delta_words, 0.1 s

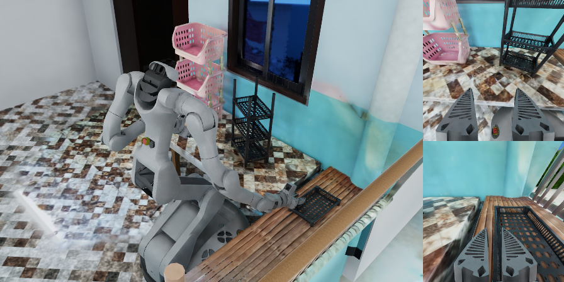R 496 1436 1538, 65 47 60, 68 0 -74, 38. L -101 1280 1912, 50 70 50, 71 0 -71, 119. Base. Camera 1469, 0 56 83, 100 0 0

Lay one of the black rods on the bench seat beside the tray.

R left 1 up 10 away 8 ccw 1 open 1 L right 0 tipaway 0 close 1 B500500500
